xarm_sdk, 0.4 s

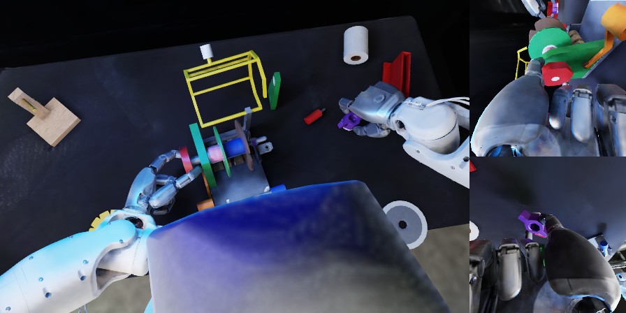R 426 -290 60, 12 -5 -99, -96 -27 -10, 34, tips -48 -73 202, -47 -119 202, -26 -75 100, -5 -78 94, 13 -85 83. L 345 113 117, 34 -90 -26, 59 42 -69, 69, tips -52 59 199, -54 142 200, -25 76 99, -4 78 94, 15 84 84. Camera 175 37 814, 25 -3 -97, -13 -99 0
right.set_servo_cartesian([426.0, -289.9, 60.3, -174.0, -4.8, -74.8])
right.set_gripper_position(297)
right.move_thumb(-48.2, -73.1, 201.7)
right.move_index(-47.0, -118.6, 202.0)
right.move_middle(-25.7, -75.4, 100.1)
right.move_ring(-4.7, -78.0, 93.7)
right.move_little(13.4, -84.8, 83.3)
left.set_servo_cartesian([344.7, 112.6, 117.2, -110.7, 42.9, -173.5])
left.set_gripper_position(608)
left.move_thumb(-52.0, 58.8, 199.2)
left.move_index(-54.0, 142.0, 199.8)
left.move_middle(-24.6, 76.4, 99.2)
left.move_ring(-4.3, 78.5, 94.1)
left.move_little(14.8, 84.1, 83.9)

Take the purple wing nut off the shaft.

right.set_servo_cartesian([429.1, -316.4, 27.3, -169.5, -14.9, -69.6])
right.set_gripper_position(0)
right.move_index(-47.0, -118.5, 202.0)
left.set_gripper_position(484)
left.move_index(-54.1, 142.1, 199.8)
